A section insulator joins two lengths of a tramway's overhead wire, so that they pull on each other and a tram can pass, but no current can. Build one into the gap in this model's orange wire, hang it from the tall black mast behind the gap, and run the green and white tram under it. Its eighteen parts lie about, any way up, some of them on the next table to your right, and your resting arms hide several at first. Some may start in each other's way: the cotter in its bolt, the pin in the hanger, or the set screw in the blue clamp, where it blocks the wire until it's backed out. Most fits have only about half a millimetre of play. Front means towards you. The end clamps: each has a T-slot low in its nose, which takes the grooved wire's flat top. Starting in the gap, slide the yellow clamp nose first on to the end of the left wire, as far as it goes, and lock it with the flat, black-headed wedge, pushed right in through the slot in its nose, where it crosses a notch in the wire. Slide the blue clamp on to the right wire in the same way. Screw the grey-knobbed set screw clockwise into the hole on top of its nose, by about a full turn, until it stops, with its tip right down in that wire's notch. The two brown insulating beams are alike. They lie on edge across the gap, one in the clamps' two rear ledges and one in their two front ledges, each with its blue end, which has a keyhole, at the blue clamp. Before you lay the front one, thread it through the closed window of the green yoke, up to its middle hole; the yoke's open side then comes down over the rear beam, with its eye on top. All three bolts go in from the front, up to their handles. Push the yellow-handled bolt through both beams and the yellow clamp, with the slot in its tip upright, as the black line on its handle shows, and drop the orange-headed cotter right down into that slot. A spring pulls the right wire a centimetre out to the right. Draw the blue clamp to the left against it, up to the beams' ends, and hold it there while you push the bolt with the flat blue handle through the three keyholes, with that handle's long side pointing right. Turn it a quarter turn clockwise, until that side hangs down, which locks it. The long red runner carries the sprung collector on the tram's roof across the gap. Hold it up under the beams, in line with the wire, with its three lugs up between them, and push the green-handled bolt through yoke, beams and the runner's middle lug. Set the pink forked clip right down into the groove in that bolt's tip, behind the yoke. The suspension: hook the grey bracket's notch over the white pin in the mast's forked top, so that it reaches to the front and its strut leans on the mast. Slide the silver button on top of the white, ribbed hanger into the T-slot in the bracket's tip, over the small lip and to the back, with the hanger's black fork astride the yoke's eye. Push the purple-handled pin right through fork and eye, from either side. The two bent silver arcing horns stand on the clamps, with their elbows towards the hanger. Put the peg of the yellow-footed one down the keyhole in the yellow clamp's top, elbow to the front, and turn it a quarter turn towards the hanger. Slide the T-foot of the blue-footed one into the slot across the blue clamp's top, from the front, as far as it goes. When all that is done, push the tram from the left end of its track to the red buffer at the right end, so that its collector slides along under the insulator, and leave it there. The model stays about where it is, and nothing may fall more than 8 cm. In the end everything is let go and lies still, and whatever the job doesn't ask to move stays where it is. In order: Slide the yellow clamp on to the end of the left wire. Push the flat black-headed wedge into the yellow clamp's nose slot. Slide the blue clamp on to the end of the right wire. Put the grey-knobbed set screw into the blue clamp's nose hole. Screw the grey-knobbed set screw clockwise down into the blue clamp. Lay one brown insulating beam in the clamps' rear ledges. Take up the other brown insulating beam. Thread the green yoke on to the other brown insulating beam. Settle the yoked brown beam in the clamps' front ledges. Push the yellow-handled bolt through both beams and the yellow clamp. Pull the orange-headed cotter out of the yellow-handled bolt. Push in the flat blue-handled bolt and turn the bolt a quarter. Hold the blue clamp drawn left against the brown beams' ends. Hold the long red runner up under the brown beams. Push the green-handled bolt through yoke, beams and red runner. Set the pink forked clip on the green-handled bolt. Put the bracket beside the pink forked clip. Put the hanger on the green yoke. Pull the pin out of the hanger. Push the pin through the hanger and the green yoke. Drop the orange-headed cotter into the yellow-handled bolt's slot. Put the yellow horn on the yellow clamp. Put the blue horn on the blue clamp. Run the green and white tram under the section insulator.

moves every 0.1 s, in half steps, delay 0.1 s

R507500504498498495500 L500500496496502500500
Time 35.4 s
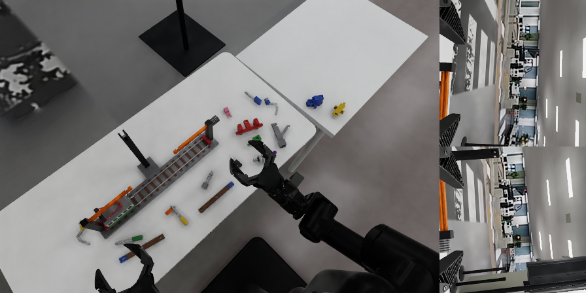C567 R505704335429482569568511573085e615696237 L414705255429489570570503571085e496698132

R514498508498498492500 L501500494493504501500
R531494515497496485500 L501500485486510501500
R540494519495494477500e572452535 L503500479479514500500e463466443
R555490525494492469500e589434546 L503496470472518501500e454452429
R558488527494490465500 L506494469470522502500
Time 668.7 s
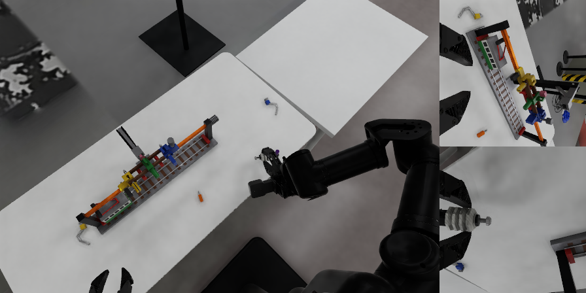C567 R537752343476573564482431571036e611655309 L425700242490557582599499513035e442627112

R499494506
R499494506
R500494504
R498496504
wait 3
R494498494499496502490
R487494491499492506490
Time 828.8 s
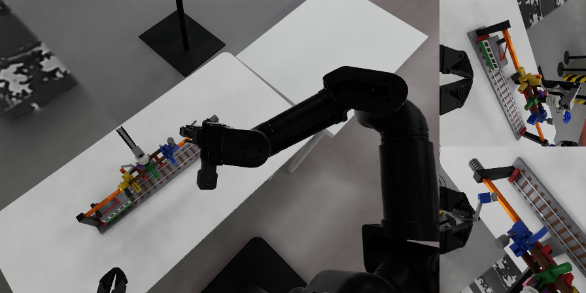C567 R467700344462578550408464486007e570618319 L425700242490557581599500513000e441623114

R465508451528474499494
R464508448527474501494
R467514448526474503494
R468520446526474503494
R473526449523476504494
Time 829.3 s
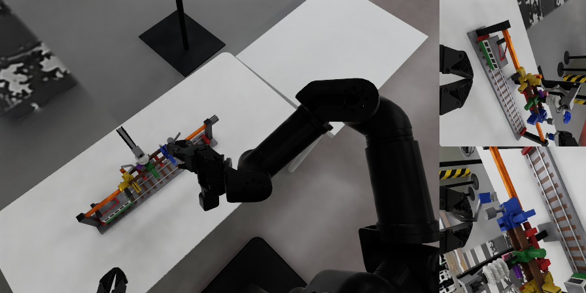C567 R456699333447562558416469456007e560618317 L425700242490557581599500513000e441623114

R478526456520480504494e461526492
R487524470515486501494
R486524479511490501494
R483516489510490503494
R484518491509492500494
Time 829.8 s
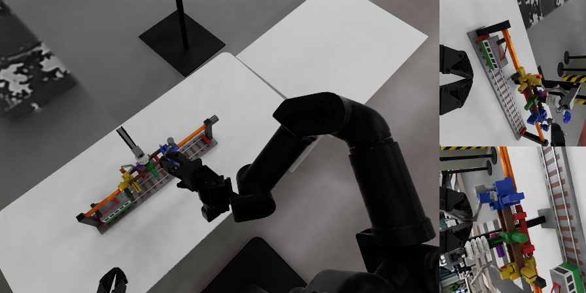C567 R450703324436551557425473440007e552622315 L425700242490557581599500513000e441623114

R493512496504496500494
R493510501
R493510505503498499494
R491508509
R492506502
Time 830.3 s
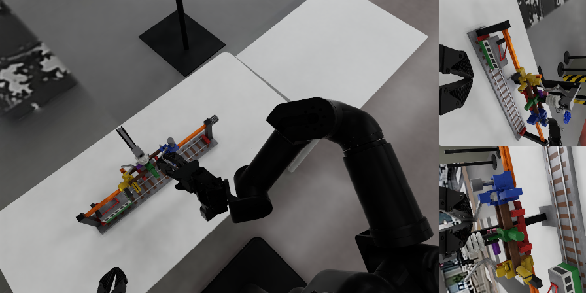C567 R447705324434548557427475436007e549624314 L425700242490557581599500513000e441623114

R494506506
R493506505
R495506504
R498504499
R499504497
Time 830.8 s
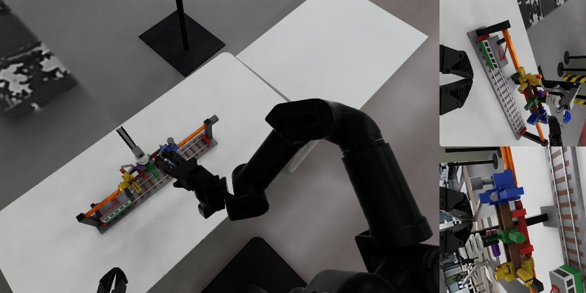C567 R446705326434548557427475436007e548624314 L425700242490557581599500513000e441623114

R500504496
R500504496
R499504497
R501502498
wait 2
R499500502
R496500503499498497494
R495500504497496496494
R492494510497496496494
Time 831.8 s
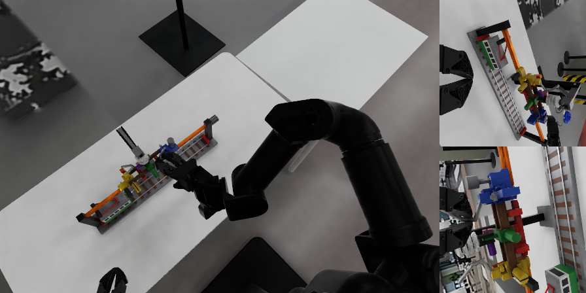C567 R445707325434550556428476435007e548624314 L425700242490557581599500513000e441623114

R492494514
R491494513
R493496512
R494498511
R492498510
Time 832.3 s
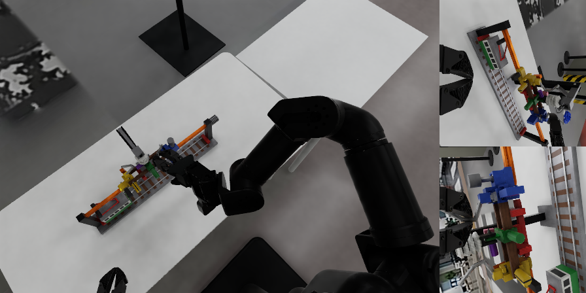C567 R444706327433551554428477434007e549623314 L425700242490557581599500513000e441623114

R492498511
R493496512
R493496512
R497496510
R498496508
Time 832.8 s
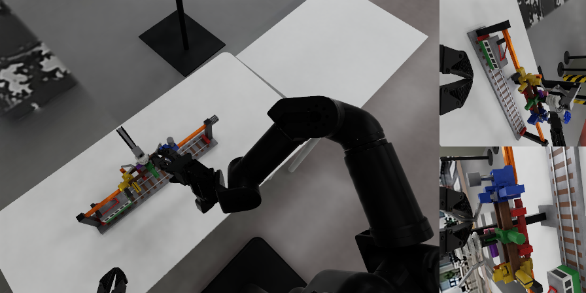C567 R442706328433552554428477434007e549623314 L425700242490557581599500513000e441623114

R498496508
R499496506
R501496507
R499498506
R500498504
R500498504
R501498503
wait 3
R501496503499500497494
R501494503497500496494
R503494499497500496494
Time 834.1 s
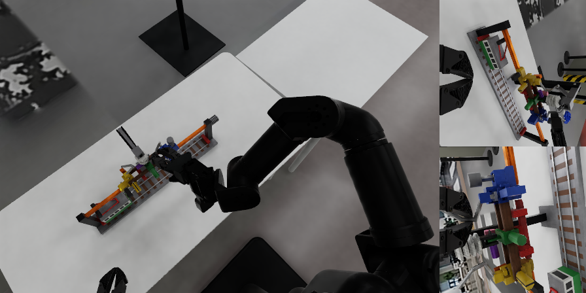C567 R442706329434552554428477435007e549623314 L425700242490557581599500513000e441623114

R505494496497500496494
R505498491
R504502489
R504506489
R501506489
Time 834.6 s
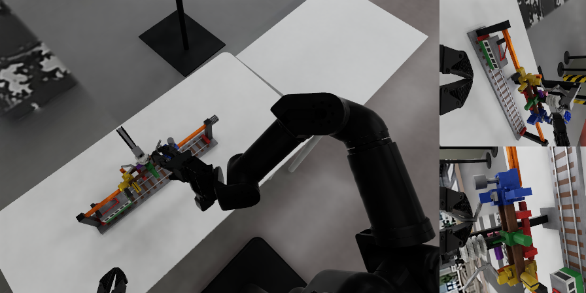C567 R443704330435553555427477435007e550621314 L425700242490557581599500513000e441623114

R501506489
R501506489
R501506489
R502506492
R500504496
R500502496
hold
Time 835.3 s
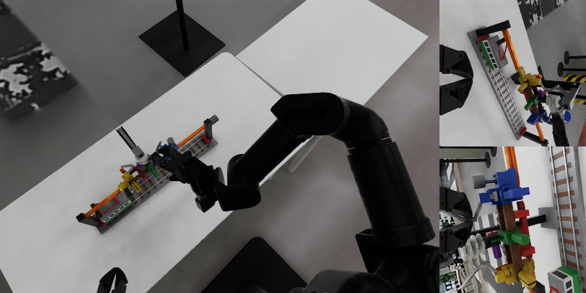C567 R443705329435554554427478435006e550621314 L425700242490557581599500513000e441623114

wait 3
R500500500504502502494
R501502498504502505494
R504508493508502507494
R507508495512504507494
R508512490514504508494
R507510492513506509494
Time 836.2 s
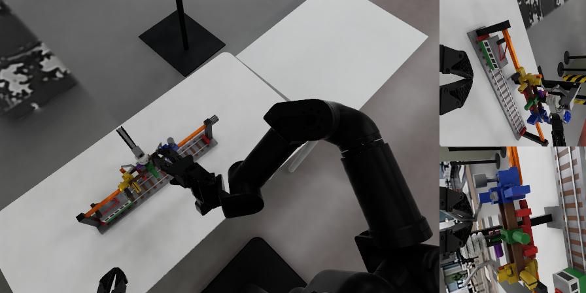C567 R443704328434546559427478435006e547624313 L425700242490557581599500513000e441623114

R506510497511504506494
R504508497509502505494
R504504502505502503494
R503506499
hold
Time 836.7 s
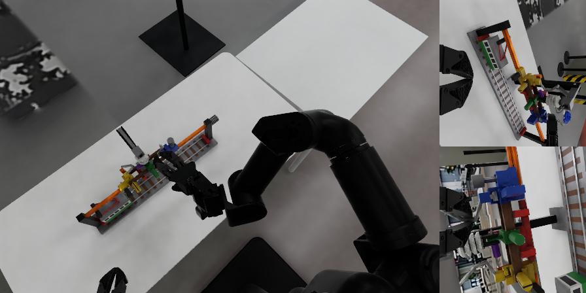C567 R444706326433539563427479435006e542628311 L425700242490557581599500513000e441623114

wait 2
R500500504498500499494
R498500504
R496496507496500498494
R494496506495500497494
R493492508
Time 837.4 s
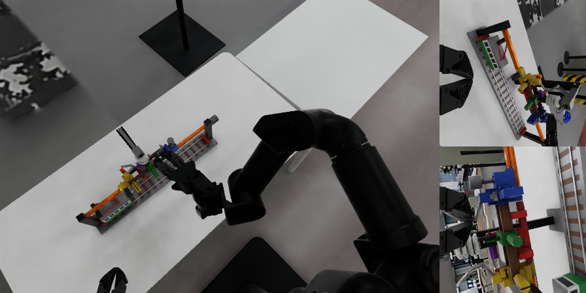C567 R444707327434541563426480436006e542628311 L425700242490557581599500513000e441623114

R492494507
R493496508
R494496511
R494496511e511508506
R494496511e511508506
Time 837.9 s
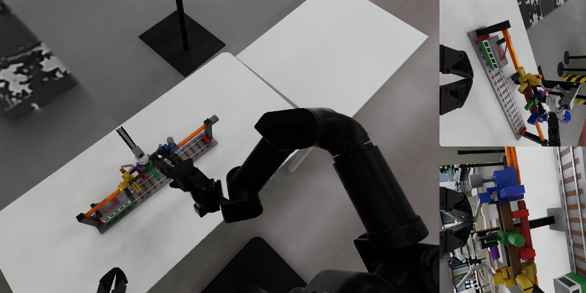C567 R443707328434543562426480436007e543627312 L425700242490557581599500513000e441623114

R497494510
R498494508
R498494508
R498494508
R499494506
R499494506
R499496506
R500496504
R501496503
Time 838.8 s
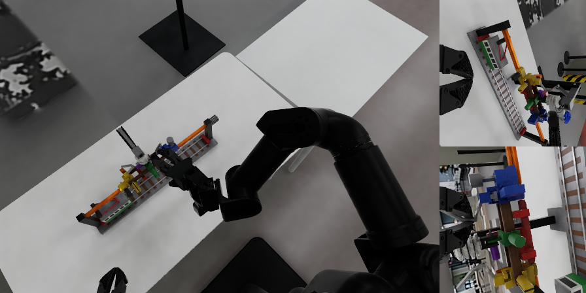C567 R442706329434543562426479436007e544628312 L425700242490557581599500513000e441623114

hold
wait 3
R498498499
hold
R494498503
R493500505
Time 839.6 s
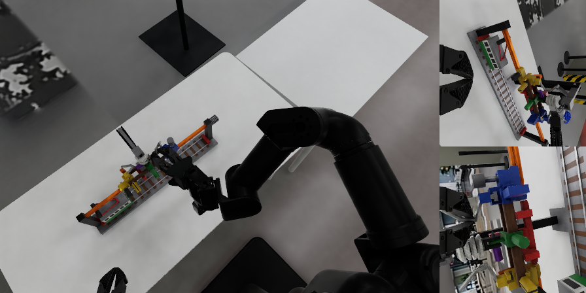C567 R442706330434542562426479436007e544628312 L425700242490557581599500513000e441623114

R489500508
R490498510
R491498509
R492498507
R492498507
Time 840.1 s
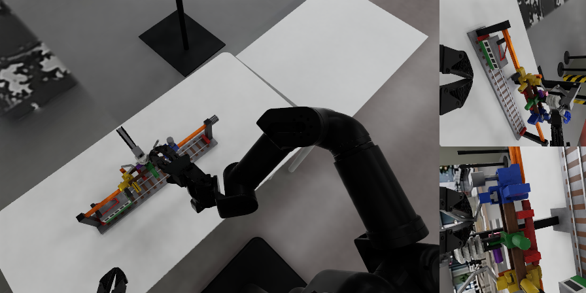C567 R440706331434543562426479436007e544628312 L425700242490557581599500513000e441623114

R493498505
R495498504
R496498503
R496498503
R496498503
R496498503
R496498503
R496498503
R496498503
R496498503
R496498503
R496498503
R496498503
R496498503
R498498499
R501500498
R501500498500498500516
R499500497500498500516
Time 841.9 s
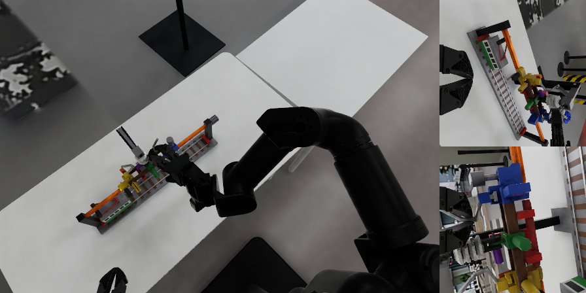C567 R440706332434543562426479436007e544628312 L425700242490557581599500513000e441623114

R498500499500500500514
R501508494500500500507
R501508494
R501512489
R501510494
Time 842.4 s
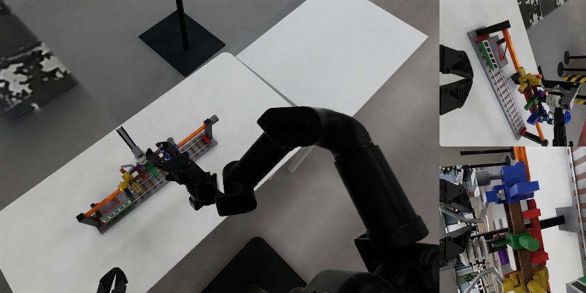C567 R440704333434541563426478436021e544628312 L425700242490557581599500513000e441623114

R500506496
R507500492
R513494489
R517490486
R517488489
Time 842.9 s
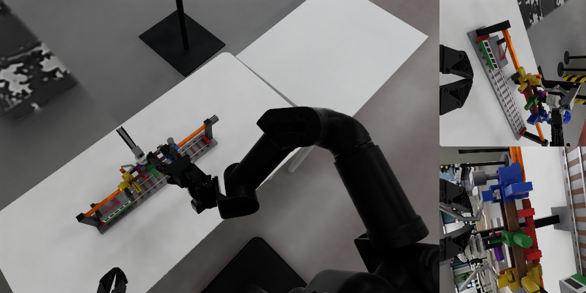C567 R441705330434542562427479436021e544628312 L425700242490557581599500513000e441623114

R515490490
R513490493
R509490496
R509492496
R510492494
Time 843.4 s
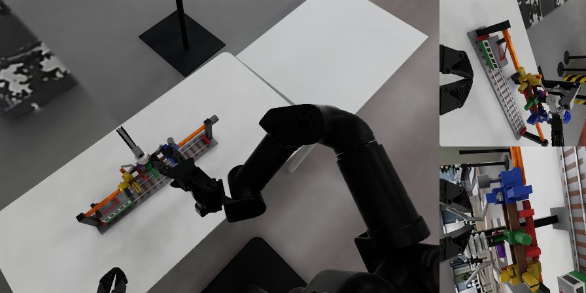C567 R444703327434542562427479436021e545626313 L425700242490557581599500513000e441623114

R512492495
R507492499
R503496504
R502496505
R503498504
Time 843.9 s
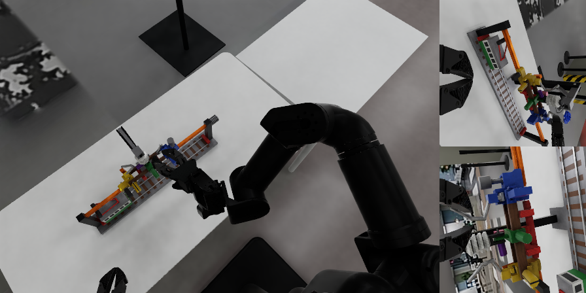C567 R445702326434542562427479436021e546625313 L425700242490557581599500513000e441623114

R503498504
R501498503
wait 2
R504498497
R506498494
R511502488
R517506486
R518518496
R517530507
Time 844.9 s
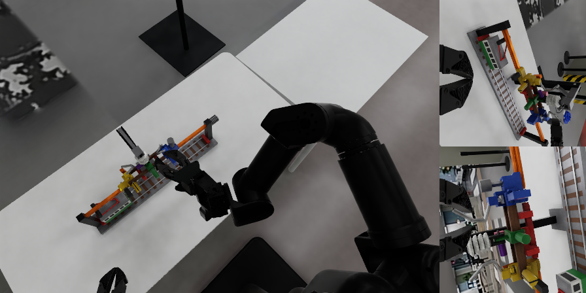C567 R448702325434541562426479436021e546625313 L425700242490557581599500513000e441623114

R516538516
R515536518
R511524513
R508520511
R506520510
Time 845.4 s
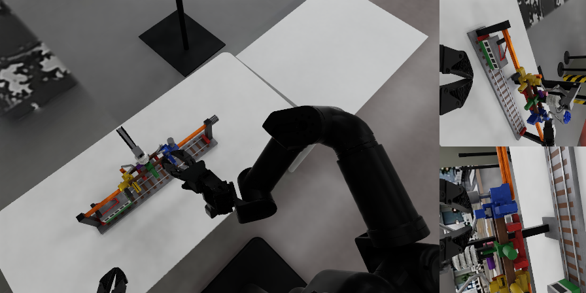C567 R451709328434542562426479436021e548629314 L425700242490557581599500513000e441623114

R508522511
R506516506
R503506504500498500479
R500502500500498500479
R500502500501500498484
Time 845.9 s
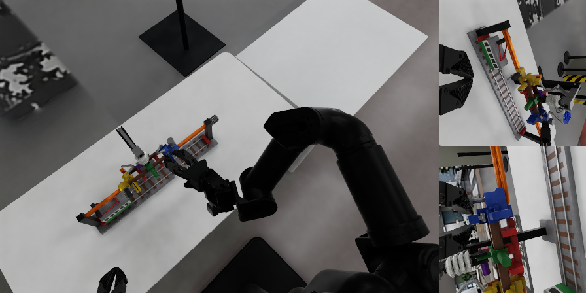C567 R452712330433542562427479436010e548631314 L425700242490557581599500513000e441623114

hold
hold
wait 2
R498504504
R496510507
R496514507
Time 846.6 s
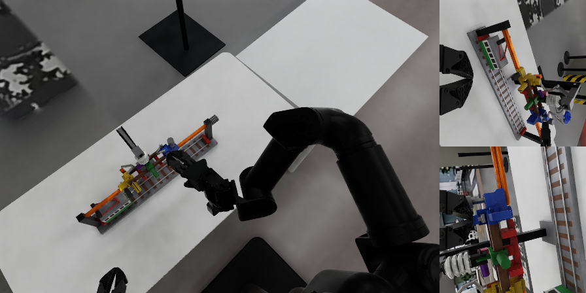C567 R452712330434542562426479435000e548632314 L425700242490557581599500513000e441623114

R497510501
R497506501
R495506502
R496506503
R496504498
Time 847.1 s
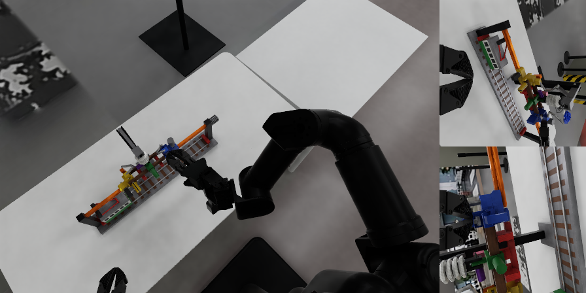C567 R452715332434542562426480436000e548633314 L425700242490557581599500513000e441623114

hold
hold
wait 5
R496498503
R494498503
R493496505
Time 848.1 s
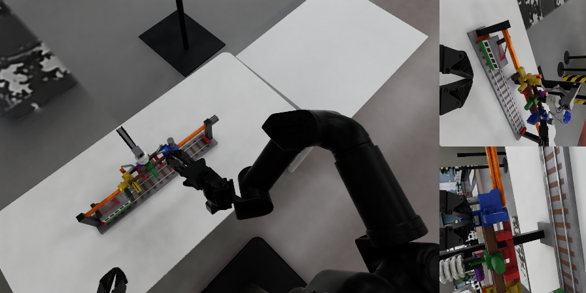C567 R451715332434542562426479436000e548633314 L425700242490557581599500513000e441623114

R493496505
R493496508
R493496508
R494496506
R494498506
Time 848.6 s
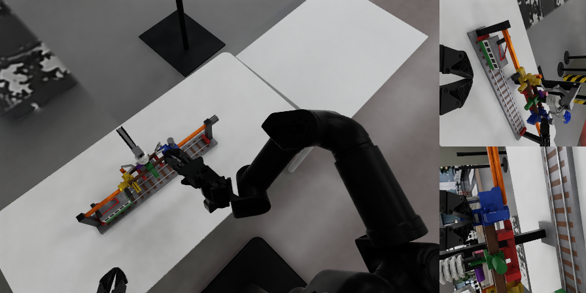C567 R450715333434542562426479436000e548633314 L425700242490557581599500513000e441623114

R496498507
R497498505
hold
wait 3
R498498504
R494498506
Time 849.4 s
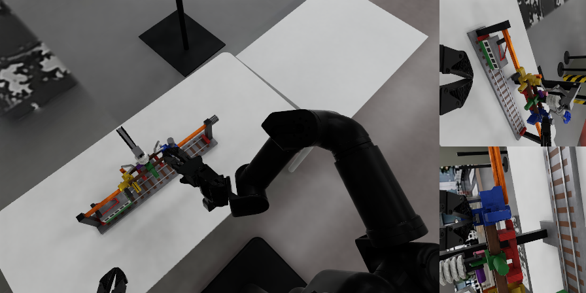C567 R449715334434542562426479435000e548633314 L425700242490557581599500513000e441623114

R494498506
R496498507
R497500505
R497498505
R497498505
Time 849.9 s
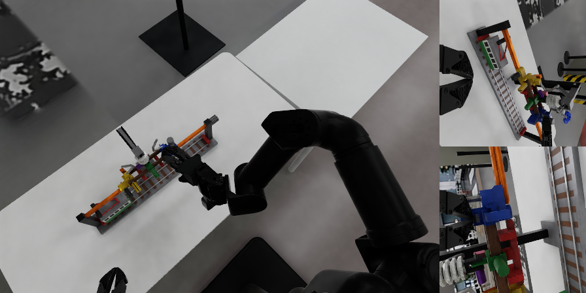C567 R448714335434542562427480435000e547633314 L425700242490557581599500513000e441623114

R496498507
R497498505
R499498506
R500498504
R500498504
R500498504
R500498504
R500498504
R500498504
R500498504
R500498504
R500498504
R500498504
R500498504
R503498499
R504500493497500501500
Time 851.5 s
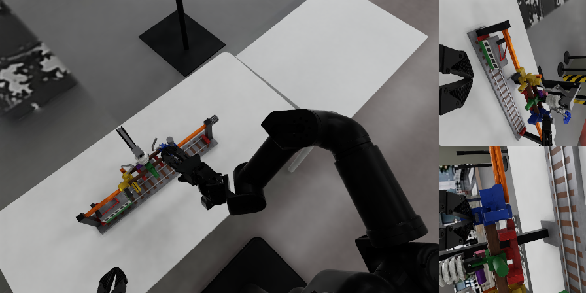C567 R447715335434542562427479435000e547633314 L425700242490557581599500513000e441623114

R510498485
R517496482
R520494479
R521496482
R519494483
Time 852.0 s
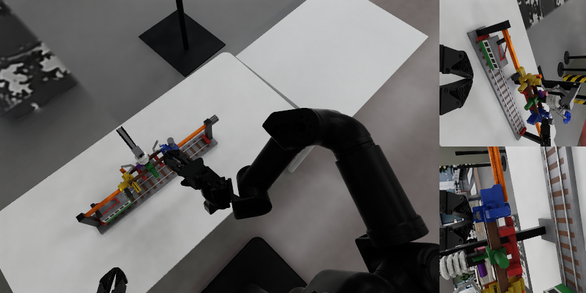C567 R450713330433542561427478435000e548632314 L425700242490557581599500513000e441623114

R514496487
R512498491
R512498491
R512496491
R510496490
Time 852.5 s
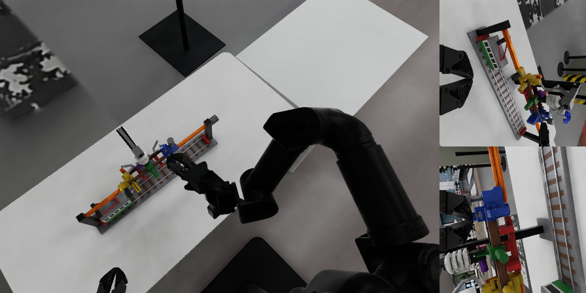C567 R453712327433543561427478435000e548631314 L425700242490557581599500513000e441623114

R509496491
R507500495
hold
hold
hold
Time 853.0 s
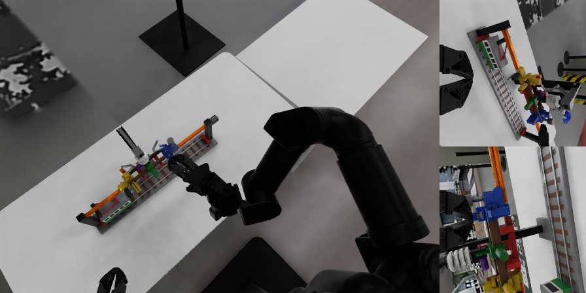C567 R454712326433543561427478435000e549631314 L425700242490557581599500513000e441623114

R506500501497502501540
R508500502494504503540
R515498501485508506534
R519496499479512509517
R525494500474516513506
R528494499471516516500
